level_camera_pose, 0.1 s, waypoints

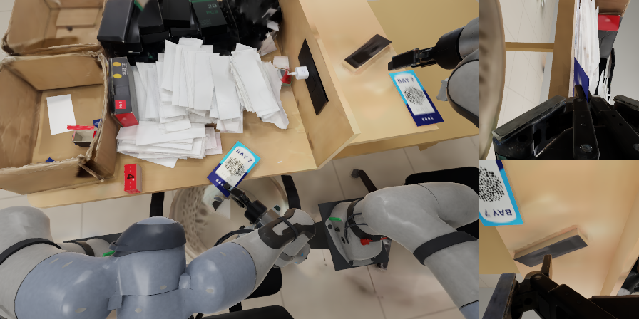R 449 457 431, -6 87 48, -99 2 -15, 88. L -6 837 195, -73 14 67, -11 -99 8, 2. Camera 852, 4 94 34, 100 -5 0
R612614358494587548401502485088 L499709299427514567489401508002

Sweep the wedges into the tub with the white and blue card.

L498709299427514567489401509042
